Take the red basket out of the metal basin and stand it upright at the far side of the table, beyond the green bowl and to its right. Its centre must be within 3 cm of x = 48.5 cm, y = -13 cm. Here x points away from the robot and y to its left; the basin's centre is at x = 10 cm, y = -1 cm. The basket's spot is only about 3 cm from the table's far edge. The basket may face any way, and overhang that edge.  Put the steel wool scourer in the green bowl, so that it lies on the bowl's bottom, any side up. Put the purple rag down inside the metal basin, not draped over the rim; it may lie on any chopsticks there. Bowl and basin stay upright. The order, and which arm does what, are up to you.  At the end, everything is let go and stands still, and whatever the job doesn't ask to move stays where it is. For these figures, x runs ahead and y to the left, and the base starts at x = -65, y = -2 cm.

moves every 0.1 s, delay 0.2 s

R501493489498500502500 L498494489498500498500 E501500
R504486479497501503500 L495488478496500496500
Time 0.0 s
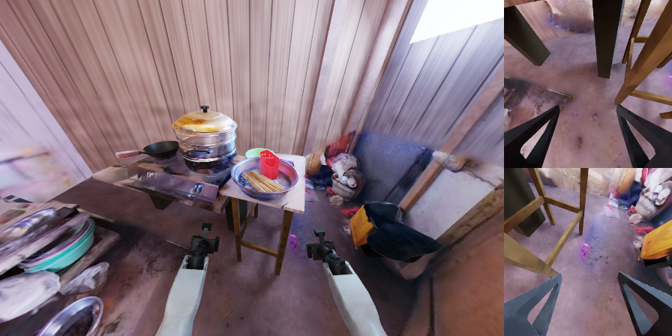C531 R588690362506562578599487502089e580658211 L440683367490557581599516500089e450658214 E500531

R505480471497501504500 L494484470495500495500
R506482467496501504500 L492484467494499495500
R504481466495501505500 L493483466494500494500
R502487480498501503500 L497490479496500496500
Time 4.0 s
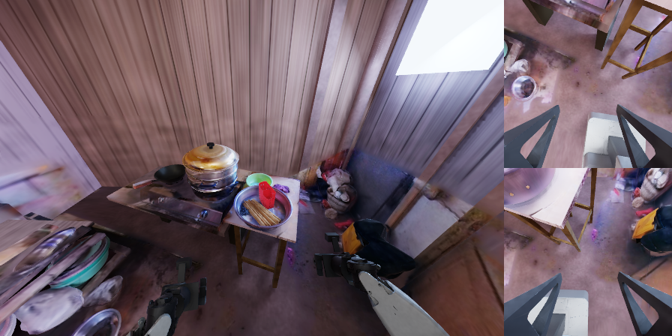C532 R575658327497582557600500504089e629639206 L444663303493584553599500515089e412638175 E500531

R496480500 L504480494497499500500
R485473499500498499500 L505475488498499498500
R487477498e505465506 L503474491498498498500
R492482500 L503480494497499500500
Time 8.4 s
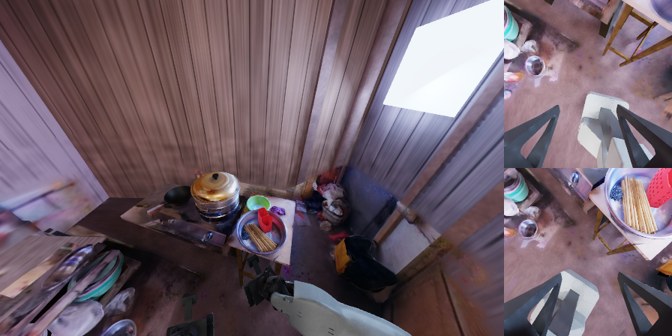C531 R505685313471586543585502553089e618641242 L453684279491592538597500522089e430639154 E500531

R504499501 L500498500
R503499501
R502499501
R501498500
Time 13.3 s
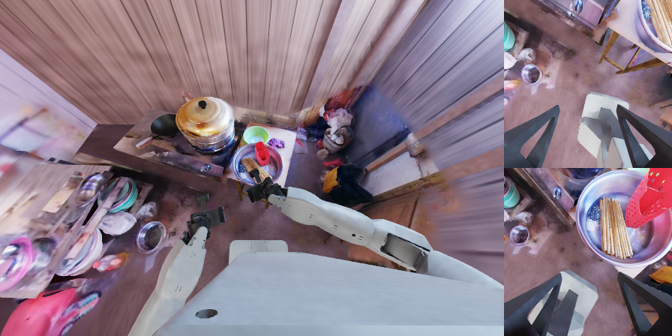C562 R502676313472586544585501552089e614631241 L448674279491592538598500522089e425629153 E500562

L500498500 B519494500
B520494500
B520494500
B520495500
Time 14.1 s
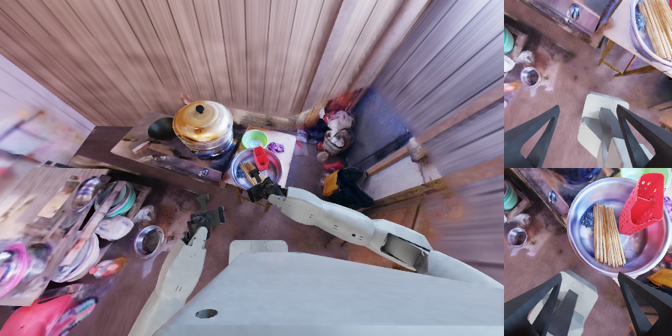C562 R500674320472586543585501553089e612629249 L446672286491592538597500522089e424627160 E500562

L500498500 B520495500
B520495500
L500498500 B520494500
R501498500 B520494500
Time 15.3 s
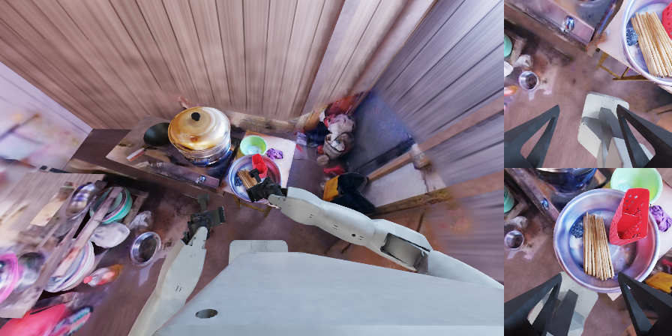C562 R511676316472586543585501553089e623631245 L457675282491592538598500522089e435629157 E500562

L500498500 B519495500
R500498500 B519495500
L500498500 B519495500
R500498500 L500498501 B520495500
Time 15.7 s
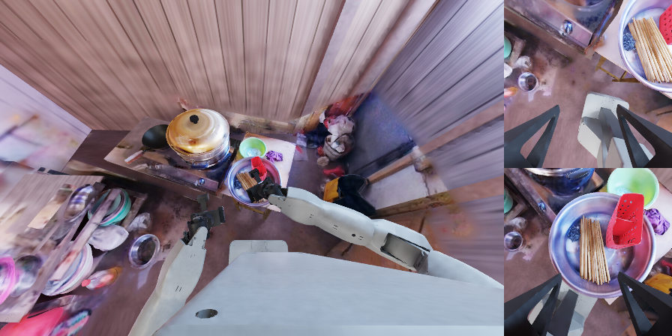C562 R502680313472586543584501554089e615635243 L448678278490592538597500523089e428633152 E500562

L500498501 B520495500
B520495500
B520494500
B519494500
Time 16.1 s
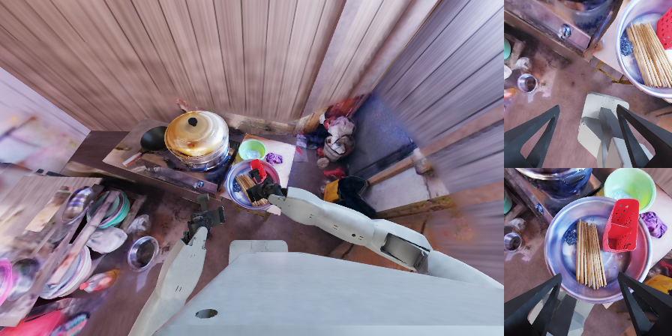C562 R508677315472586543585501552089e620633244 L454676281491592538598500522089e431631156 E500562

L500498500 B519494500
L500498500 B519495500
L500498500 B520495500
R500498500 B520495500
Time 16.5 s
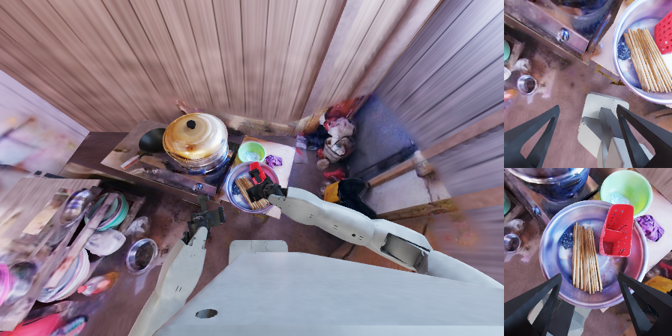C562 R510677313472586543585501553089e622632242 L456675278491592538597500522089e434630153 E500562

L500498500 B520495500
R500498500 L500498500 B520494500
L500498500 B520494500
B519494500
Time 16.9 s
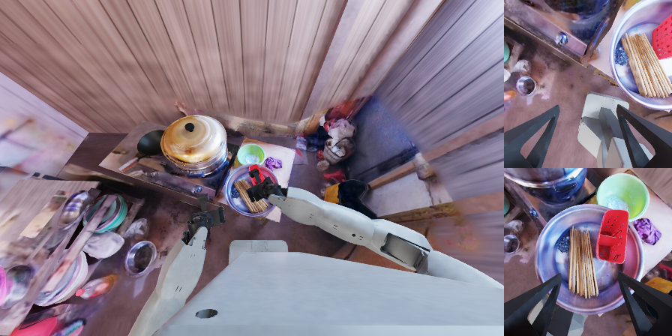C562 R506676316472586543584501554089e619631246 L452674281490592538597500523089e431629156 E500562

B519495500
L500498500 B519495500
B520495500
L500498500 B520495500
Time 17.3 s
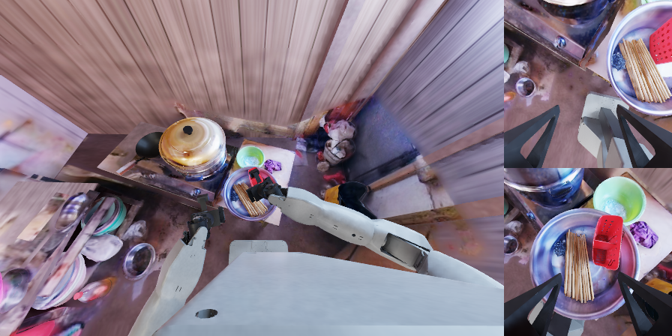C561 R506674316472586543585501553089e618630245 L452673282491592538598500522089e429628157 E500562

L500498500 B520495500
R500498500 B520495500
B519494500
L500498500 B519494500
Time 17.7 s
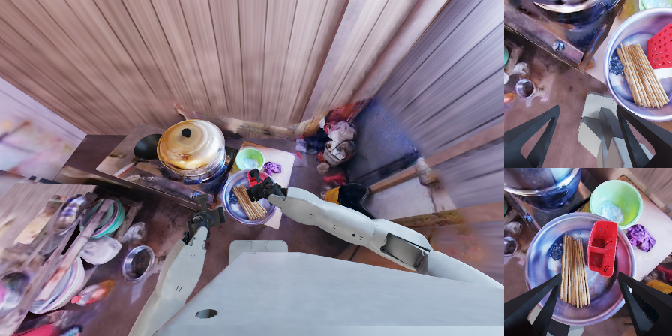C562 R506677315472586543585501553089e619632244 L452676280491592538597500523089e431630155 E500562

B519494500
B520495500
L500498500 B515496500
L500498500 B510497500
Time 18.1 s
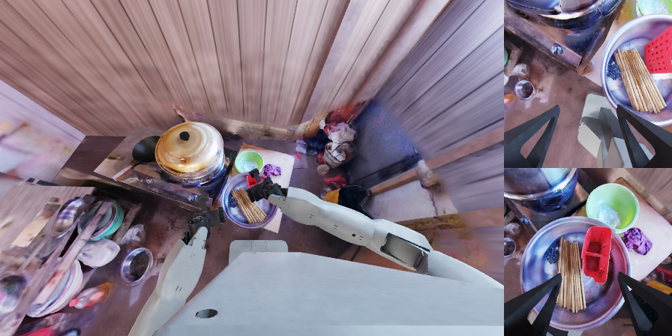C562 R506676314472586543585501553089e619631244 L452675280491592538597500522089e431629154 E500562

B505498500
hold
hold
hold
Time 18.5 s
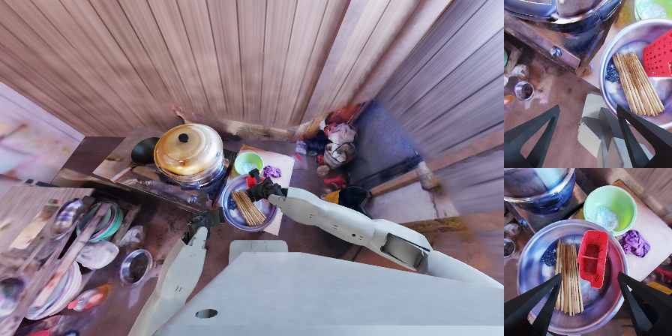C562 R506676314472586544585501552089e618632242 L452675280491592538598500522089e429630155 E500562

R498504504500505500500 L500498500
R497510507500509500500
R494521512499513500500
R489526510498513501500e473513497 L500498500
R491519506499509500500e480508499 L500498500
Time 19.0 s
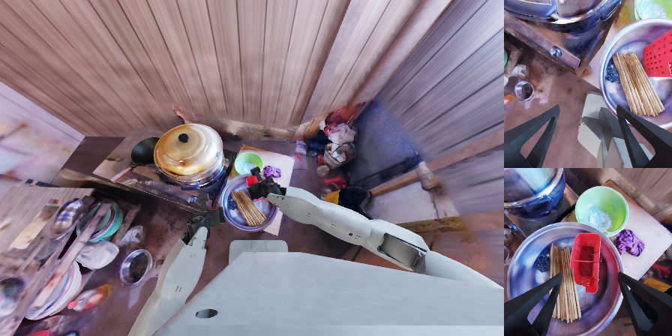C562 R508679318478585547590499544089e616633241 L452675280491592538598500522089e429630155 E500562

R492514506499503500500 L500498500
R493514506e491501503 L500498500
R496514509
R498509509 L500498500
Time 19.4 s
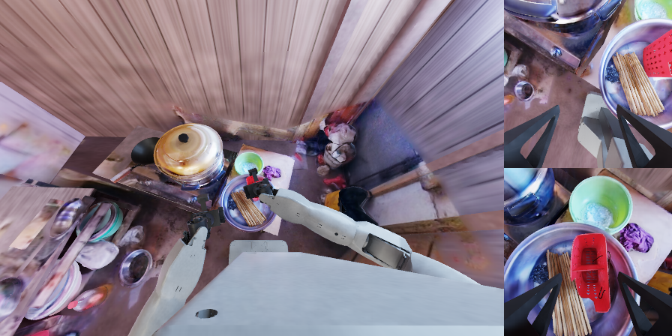C562 R504688320482586547594501535089e608637240 L452675280491592538598500522089e429630155 E500562

R497505508
R496504506
R495504504 L500498500
R496504503
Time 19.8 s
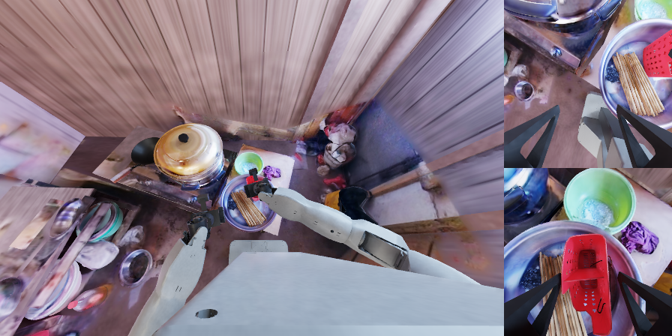C562 R505693323483587547594500535089e607637241 L452675280491592538598500522089e429630155 E500562

R496504504e493502497
R496504505e493502496 L500498500
R496502502
R497501499
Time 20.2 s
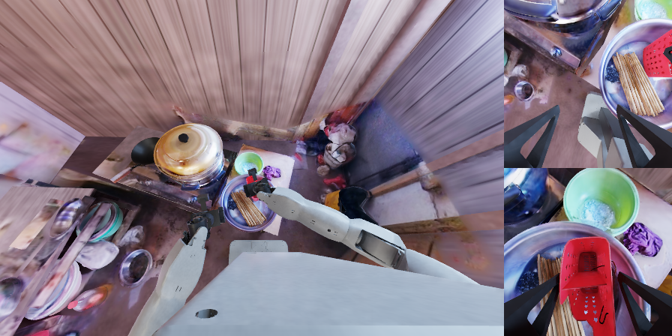C562 R504695325482586548594500535089e605638242 L452675280491592538598500522089e429630155 E500562

R498500498 L500498501
R498499499
R498498499 L500498500
R498498499
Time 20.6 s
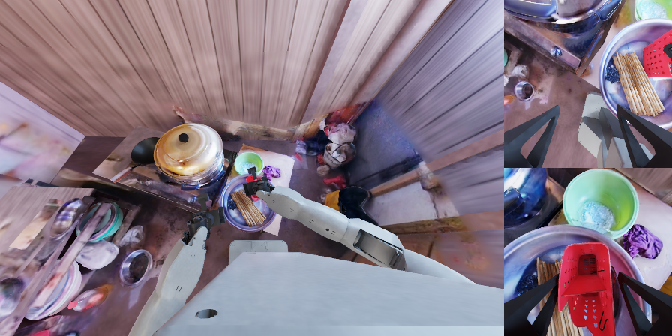C562 R503695326482586548594500535089e604638242 L452675280491592538598500522089e429630155 E500562

R499499499
L500498500
L500498500
hold
R500498500
L500498500
R500498500
hold
R500498500500500500494
R500498500500500500494
R500498500500500500488
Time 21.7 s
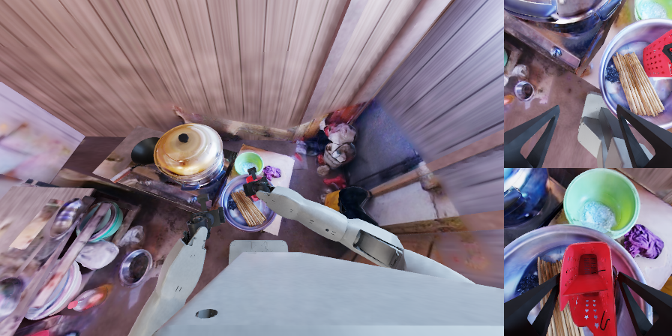C562 R503695326482586548594500535088e604638242 L452675280491592538598500522089e429630155 E500562

R500498500500500500488
R500498500500500500488 L500498500
R500498500500500500488
R500498500500500500488
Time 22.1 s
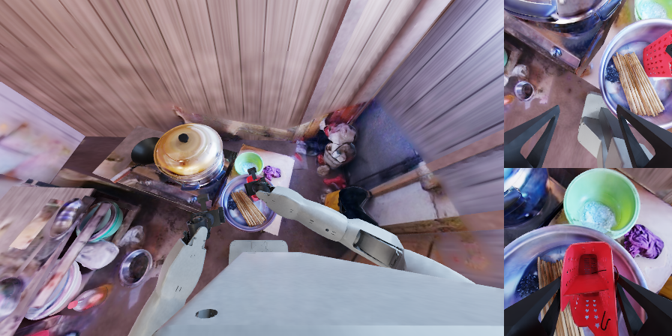C562 R503695326482586548594500535071e604638242 L452675280491592538598500522089e429630155 E500562

R500498500500500500488
R500498500500500500488 L500498500
R500498500500500500494
R500498500500500500494
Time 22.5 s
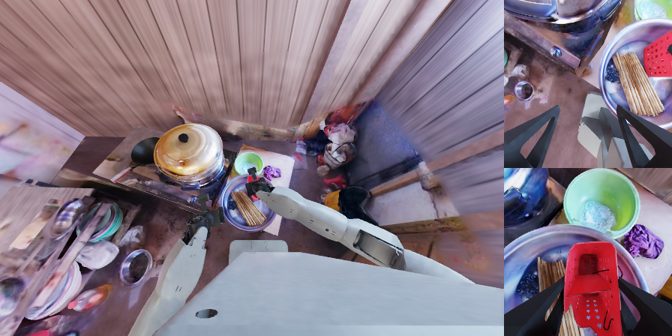C562 R503695326482586548594500535063e604638242 L452675280491592538598500522089e429630155 E500562

R500489500500500500494
R500480500500500500504 L500498500
R500465500
R499455501
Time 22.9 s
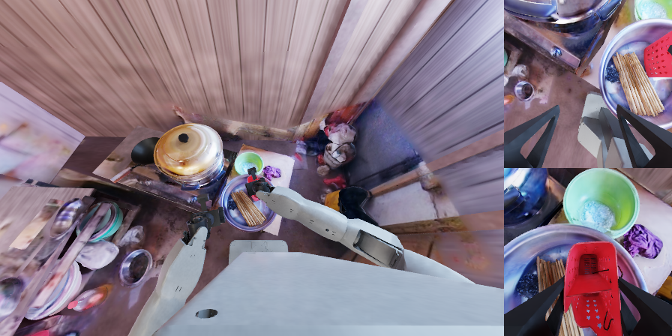C562 R503694325483586547594499535063e604639242 L452675280491592538598500522089e429630155 E500562

R498453501 L500498500
R499456500 L500498500
R493467491e458514454
R490474485498500502500e474504469
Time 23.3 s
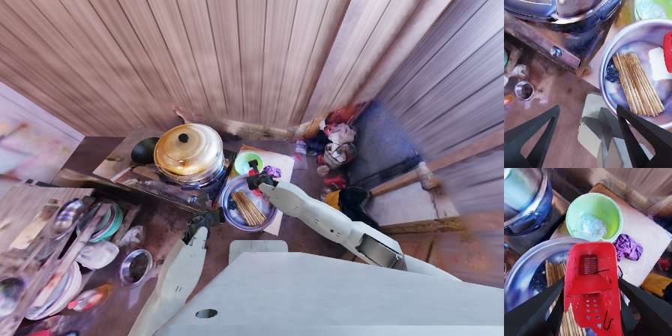C562 R506678329484585549594498534063e601640238 L452675280491592538598500522089e429629155 E500562

R491482490 L499496500
R497490498 L500497501
R504494505
R503496504
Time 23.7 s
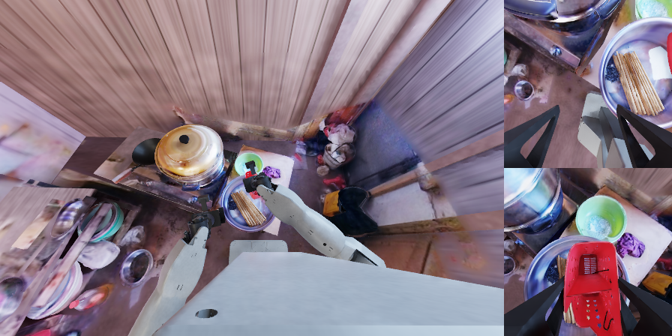C562 R502673325480586547593502537063e593645229 L454676281491592538597500523089e432628155 E500562

R502496503
R502496503
R502496503
R501498502
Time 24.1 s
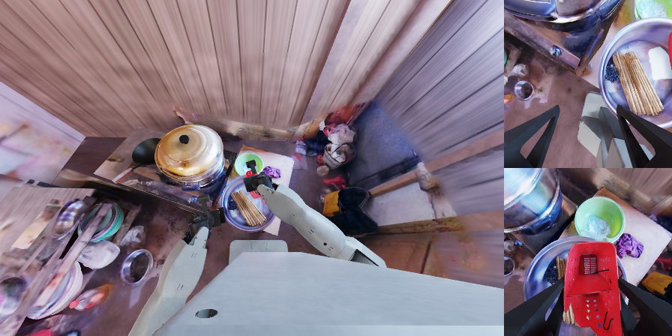C562 R503673325480586547593501537063e593645229 L454676281491592538597500523089e432628155 E500562

R501498501
R500497500 L500498500
R500498500 L500498500
L500498500
L500498500
R500497500 L500498500
R500498500 L500498500
R500498500 L500498500
R500498499 L500498500
R505498512 L500498500
R509499525500501500500 L500498500
R514498536501502500500 L500498500
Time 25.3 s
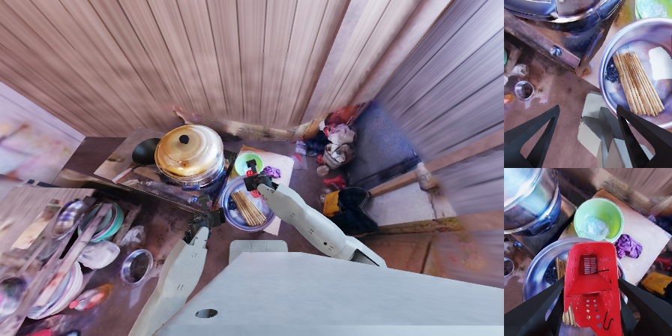C562 R503673326480586547593501536063e594645231 L454676281491592538597500523089e432628155 E500562

R516497539501503500500 L500498500e488495503
R514498536e510486531 L500498500e485495503
R507498523e513486527 L499498500
R509497525501501500500 L500499501500501500500
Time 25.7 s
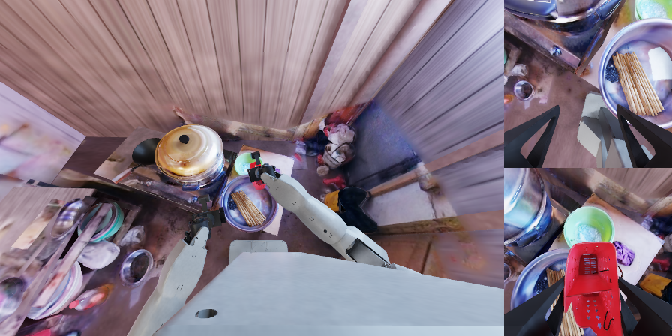C562 R508673339482586548594501533063e596642239 L454676280491592538597500523089e431628156 E500562

R511497531 L502500502500503500500
R513500535499502500500e509483530 L502500502499504500500e479495509
R509500524e511483527 L501500502499503501500e477494510
R511493529501502499500 L500501503499505501500
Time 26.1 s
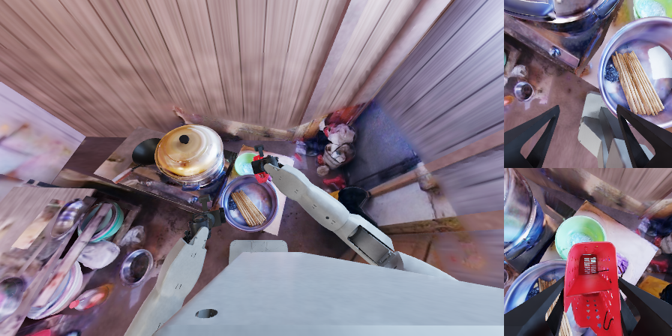C562 R512674350483586548595501532063e599638248 L454677281492592538598500521089e428627157 E500562

R514494534 L502502504499508501500e471493515
R513500535500502500500e507481528 L504504504498510501500e463490520
R509499525e510481525 L499501504499507502500
R510495527 L500501506499507502500
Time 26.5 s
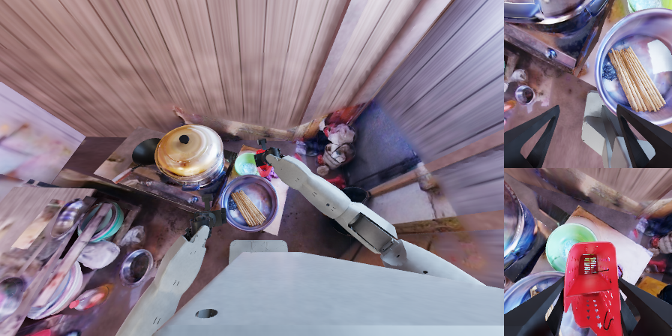C562 R517675361485586549596501529063e601633258 L456678282494593537599501513089e421627161 E500562

R513494533501502500500 L505504505498510501500e466490524
R514500535 L506506506498513501500e456486532
R508498525e505481523 L498502507499509502500e458484530
R505496525500501501500e505478525 L496502508499509502493
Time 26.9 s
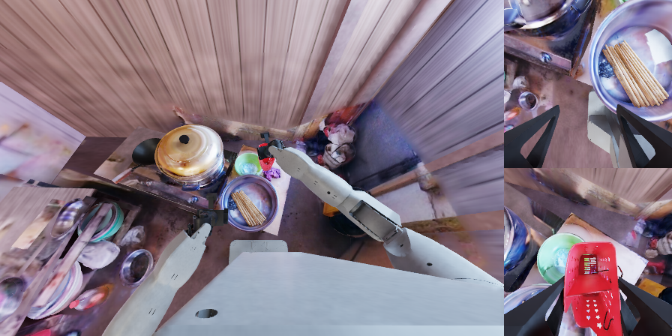C562 R522675372486586549596500527063e603627267 L459680283498594535600502501089e411625168 E500562

R507495531 L500503508498510502493
R516496540501503500500 L504505506498512502500
R511495528 L501502506499508501500e467482533
R506503523e497483519 L499502505499508502500e462477538
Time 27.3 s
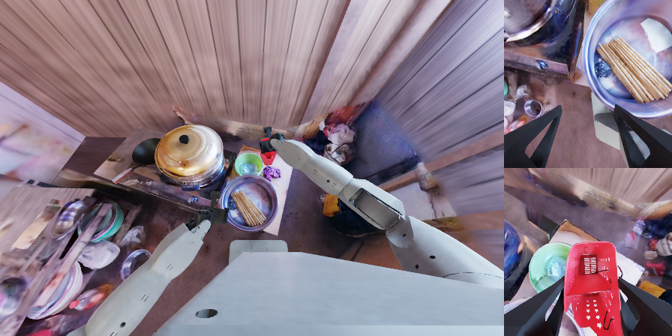C562 R525676383486586549597501526063e604621275 L459682286501594533599504487082e399621178 E500562

R502508526500500501500e493481522 L497503508499511503500e464477541
R509511533499502500500 L496502513499512503500
R509500527 L496500511499507502500
R502509519 L499501507499507502495e482485530
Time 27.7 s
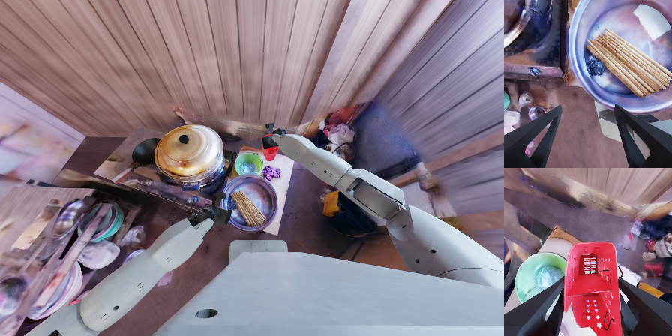C562 R529680393487586549597501524063e602616282 L462685286505595530596504472082e389616190 E500562

R496524512 L504504504498511501495e479481535
R496535512 L501505506497513502500e479479539
R497525505 L492498516501508503500
R497523504 L496500516500510503500
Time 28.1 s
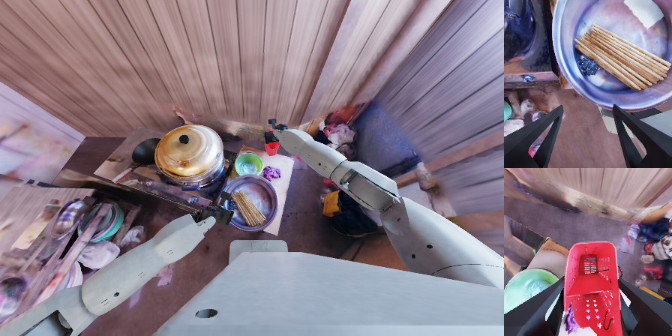C562 R532684404488585551598501522063e596613287 L465688286509596525592502460078e384613199 E500562

R494528504e479497506 L502507508498514503500e488483537
R498522506 L502506505497511502500e487482536
R495516502 L499502515499514502495e486477544
R494513501 L499504520499518503495e487474552
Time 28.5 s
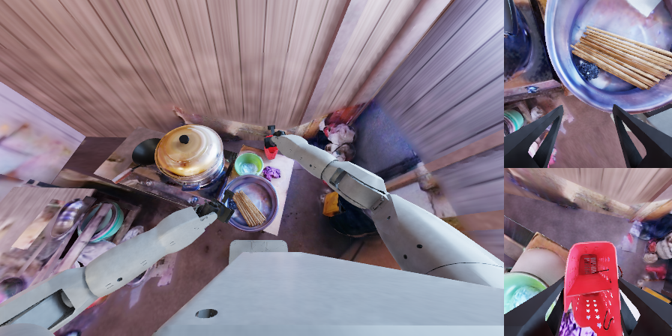C562 R533698404489586550598500521063e589614288 L466690289509597522585504447078e381610210 E500562

R495507501500500500527 L501507520498522503494e490472561
R496503499500500499527 L504510519496525503500e493469569
R497500498500499500518 L505512521495529504500e496467576
R498499498 L504513524495532505500e498464582
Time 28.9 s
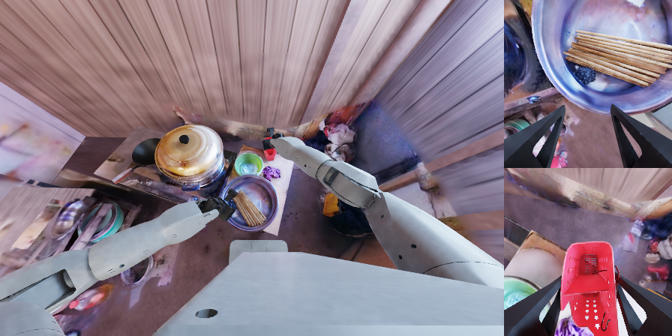C562 R532702405488586550598501521079e584614289 L468692292512597519577503436070e378606221 E500562

R499499499 L501512522496529505500e499465576
R498500498 L499513522495530505495e501464576
R498499498 L499512522495530506495e504465573
L498512522496529506500e505467570
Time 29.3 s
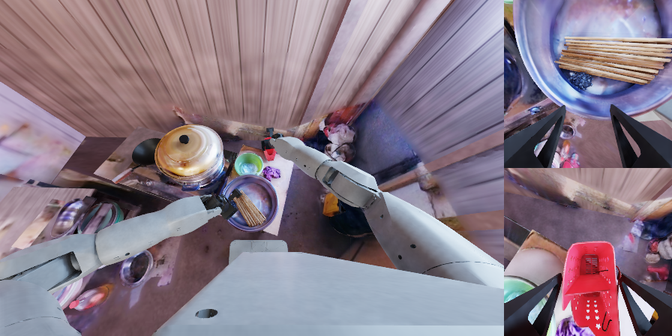C562 R532702405488586550598501521088e584614289 L471694294514598516567502426069e378603231 E500562

L497510522496527505500e506470563
L497509521496526505500e508473558
L497508521497524505500e509476553
L495505519498519505500e508480542
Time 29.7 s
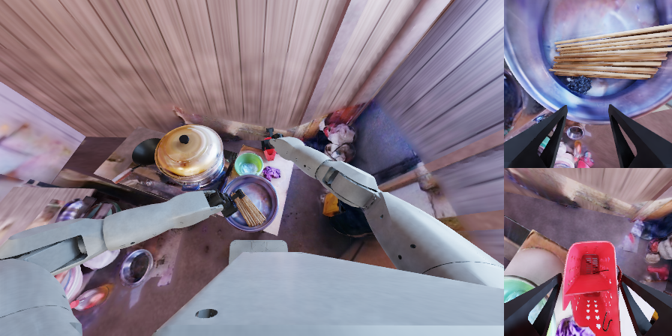C562 R531702405488586550598501522088e584614289 L473697295514598510554501416065e379599242 E500562

L496503518498516504500e507484533
L497501516499512503500e506489524
L499498514501505501500
L500497506
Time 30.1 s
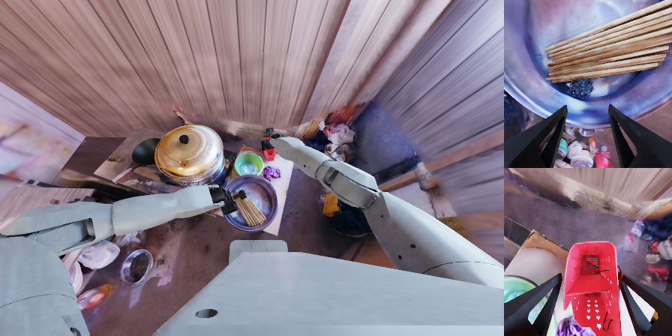C562 R531702405488586550598501522088e584614289 L472700298512599504537499407065e380595252 E500562

L499499498
L498500496
L498500496
L498500496
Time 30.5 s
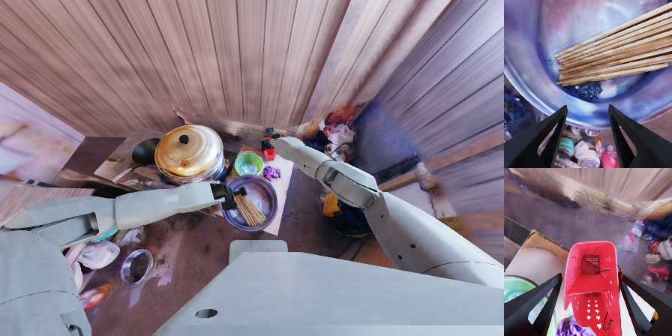C562 R531702405488586550598501522088e584614289 L472699303511599506534502406065e381594255 E500562

L499500497
L499499498
hold
hold
hold
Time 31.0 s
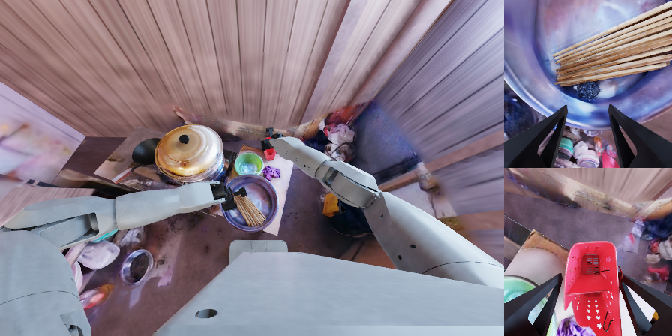C562 R531702405488586550598501522088e585614289 L472700302512599505534501406065e382595255 E500562

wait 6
R501488498 L501509500499500503500
R501476496 L502519500497501506500
R503466493 L504524499497501506500
R508464493 L509518503499501504500
R509467493 L506512510
R511471487500498500500 L504511507
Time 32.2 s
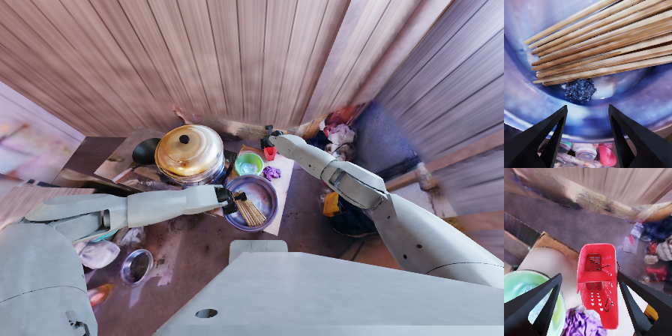C562 R529692403488585551597500523088e591613288 L471709298505600500534498406065e385597258 E500562

R513474478499494500500 L502512503
R517478477499494500500 L502512500e506513492
R525487476499492499500 L502512499e506514491
R527494472499490499500e547482488 L503514495
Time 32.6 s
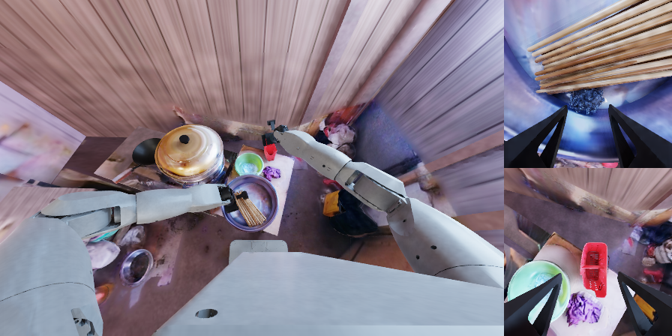C562 R531679398484585550596501529088e603611285 L472713302504600502534500406065e389599261 E500562

R527497471499489499500e546479489 L502513494
R528495474500490499500 L504504501
R528490477501489499500 L502500502
R525489478501489499500 L501498502e501504494
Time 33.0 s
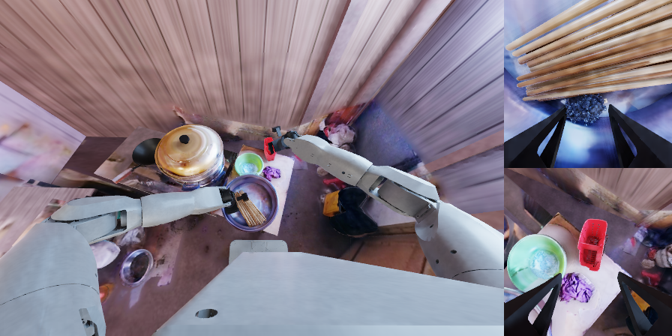C562 R539680384477587544590502543088e619607280 L472718301504600502534500406065e390603258 E500562

R526491477501490499500 L501498501e501505493
R527494474501489499500e536473488 L500500498
R524494473500489500500e533472489 L500501495
R524490481500491499500 L500497502
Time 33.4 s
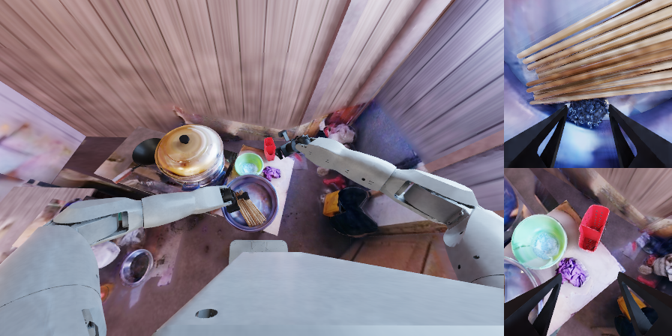C562 R547678374470586541582501557088e633601275 L473718302505600502534501406065e391605257 E500562

R521487489502494500500 L500497503
R515490489502494500500 L500497503
R511496488500495500500
R510497490500496500500
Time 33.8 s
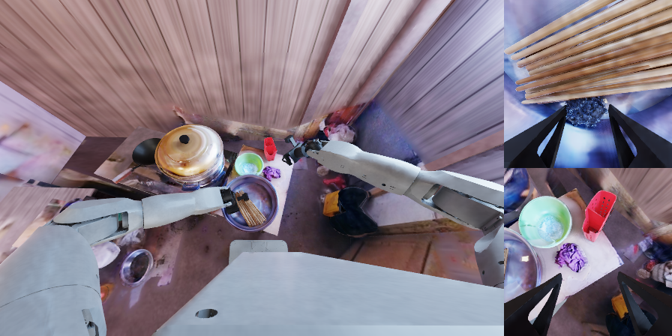C562 R555676366466586537574501567088e643593271 L473718301504600502534500406065e391605257 E500562

R507496495
R505497495500498500500e506489500 L500498501
R505497496500498500500e505488501 L500498501
R506494497500498500500 Le501502496
